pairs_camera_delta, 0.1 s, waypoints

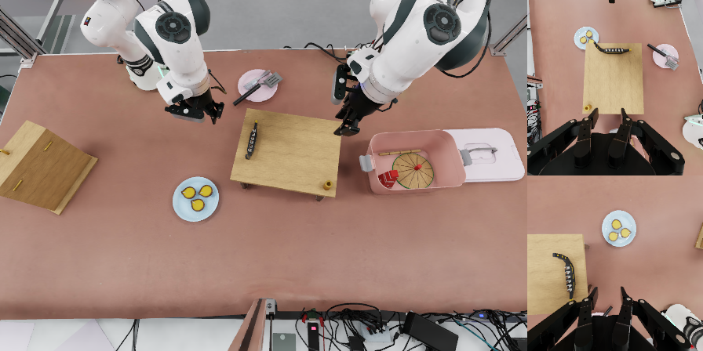R -186 -185 860, -1 33 94, -98 -19 6, 49. L 216 -146 754, -22 29 93, 18 -93 33, 50. Camera 1046, -2 -34 -94

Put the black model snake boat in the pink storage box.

R: position x=-40 y=-11 z=-5 rotation rx=-0.8 ry=+1.3 rz=-2.2 grip=-1 | L: position x=+0 y=-1 z=+0 rotation rx=+0.0 ry=+0.4 rz=-0.3 grip=-1
